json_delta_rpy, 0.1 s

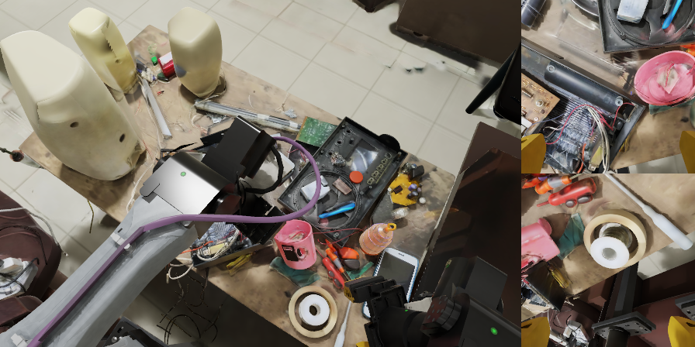R 242 -128 168, -1 37 -93, -73 -63 -25, 72. L 325 111 195, 36 -10 -93, -28 -96 0, 85. Camera 150 0 757, 37 20 -90, 48 -88 0

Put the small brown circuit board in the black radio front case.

{"right": {"grip": 0.78}, "left": {"position": {"x": 0.3, "y": 0.3, "z": 0.5}}}
